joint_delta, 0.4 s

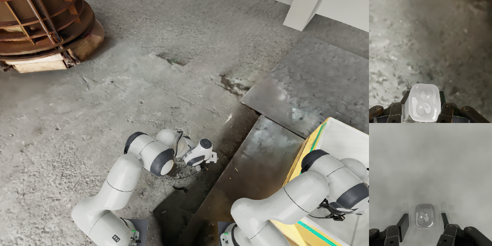R joints -50 42 -21 -117 32 153 -41, 158 -853 75, 0 0 -100, -83 -56 0, 53. L joints -33 51 -11 -107 22 154 -10, 434 -121 25, 0 1 -100, -77 -64 0, 44. Camera -111 -2 1353, 57 0 -82, 2 -100 2

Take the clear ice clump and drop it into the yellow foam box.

R572362408460403396568507 L577382416439438489536460
